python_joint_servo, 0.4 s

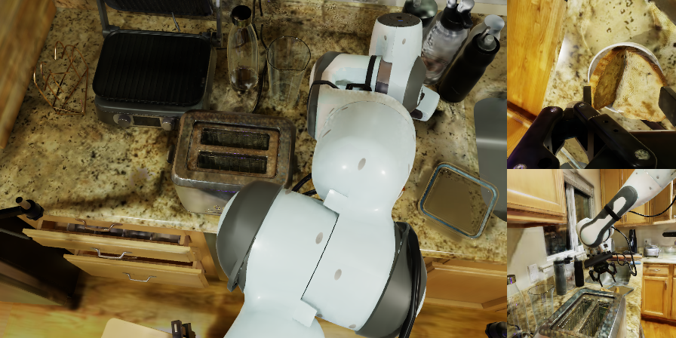R joints -15 28 4 -98 -17 112 59, 577 -172 142, -29 -19 -94, 83 45 -34, 67. Camera 93 -14 1056, 40 11 -91, 26 -97 0
arm.servo_j([-0.267, 0.487, 0.071, -1.703, -0.305, 1.956, 1.022])
arm.gripper.move(0.067)

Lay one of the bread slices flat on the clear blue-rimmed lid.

arm.servo_j([-0.285, 0.592, 0.070, -1.558, -0.260, 1.926, 1.012])
